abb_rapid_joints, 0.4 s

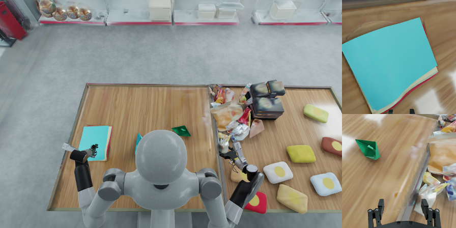R joints -42 17 60 -119 10 27 71, 253 -432 225, 74 31 -59, 39 -92 0, 69. L joints 27 30 -42 -110 -128 39 70, 297 498 146, 47 4 -88, 84 -34 43, 32. Camera -138 -32 1418, 50 -2 -87, -2 -100 1
T_ROB_R: MoveAbsJ [-41.8,17.2,59.8,-118.7,10.4,27.0,70.5], vmax, fine, tool0;
T_ROB_R: g_MoveTo 69.4;
T_ROB_L: MoveAbsJ [27.0,30.2,-41.6,-109.8,-128.1,38.8,70.2], vmax, fine, tool0;
T_ROB_L: g_MoveTo 31.7;

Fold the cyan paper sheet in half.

T_ROB_L: MoveAbsJ [28.1,35.3,-39.2,-106.2,-135.6,25.0,73.6], vmax, fine, tool0;
T_ROB_L: g_MoveTo 25.9;
